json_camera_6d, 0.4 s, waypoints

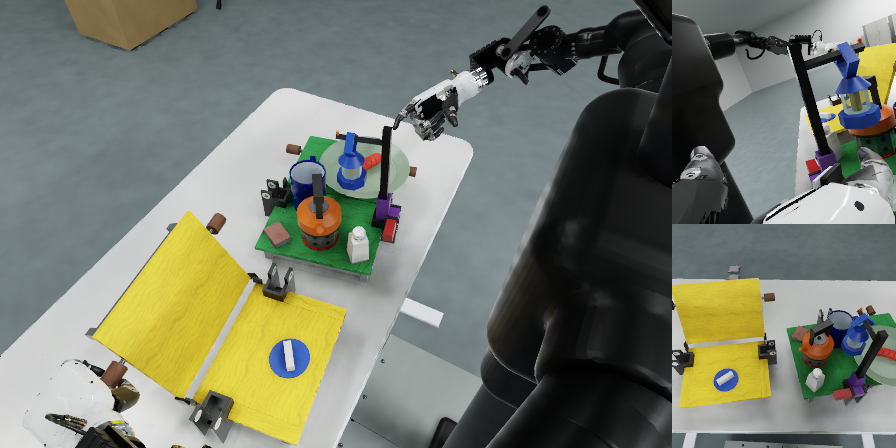R 167 -183 851, -37 68 -64, -88 -2 48, 96, tips -15 88 202, -11 198 203, -29 117 165, -49 121 160, -70 124 156. L -296 203 587, -4 3 100, -90 -43 -3, 22, tips 20 108 206, 22 161 209, 30 114 157, 51 119 153, 72 124 149. Camera 697, 0 -64 -77
{"right": {"position": [0.167, -0.183, 0.851], "rotation": [-0.312, -0.735, -0.602, -0.875, -0.025, 0.483], "gripper": 0.096, "thumb": [-0.015, 0.088, 0.202], "index": [-0.011, 0.198, 0.203], "middle": [-0.029, 0.117, 0.165], "ring": [-0.049, 0.121, 0.160], "little": [-0.070, 0.124, 0.156]}, "left": {"position": [-0.296, 0.203, 0.587], "rotation": [-0.430, 0.902, -0.045, -0.902, -0.431, -0.026], "gripper": 0.022, "thumb": [0.020, 0.108, 0.206], "index": [0.022, 0.161, 0.209], "middle": [0.030, 0.114, 0.157], "ring": [0.051, 0.119, 0.153], "little": [0.072, 0.124, 0.149]}}

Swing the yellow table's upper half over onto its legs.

{"right": {"position": [0.167, -0.183, 0.851], "rotation": [-0.312, -0.735, -0.602, -0.875, -0.023, 0.483], "gripper": 0.096, "thumb": [-0.015, 0.088, 0.202], "index": [-0.011, 0.198, 0.203], "middle": [-0.029, 0.117, 0.165], "ring": [-0.049, 0.121, 0.160], "little": [-0.070, 0.124, 0.156]}, "left": {"position": [-0.344, 0.240, 0.662], "rotation": [-0.482, 0.875, -0.042, -0.869, -0.484, -0.105], "gripper": 0.000, "thumb": [0.020, 0.108, 0.206], "index": [0.022, 0.161, 0.209], "middle": [0.030, 0.114, 0.157], "ring": [0.051, 0.119, 0.153], "little": [0.072, 0.124, 0.149]}}
